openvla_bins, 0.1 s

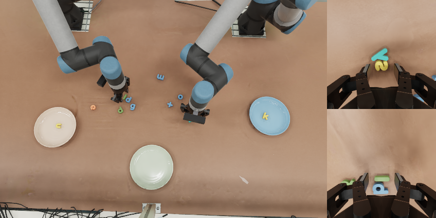R -204 -70 1079, -1 32 95, 45 -85 29, 48. L 144 25 1051, -1 32 95, -97 -23 7, 43. Camera 1032, 1 -31 -95

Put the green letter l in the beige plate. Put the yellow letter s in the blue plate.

128 128 128 128 128 128 144 128 128 128 128 128 128 130
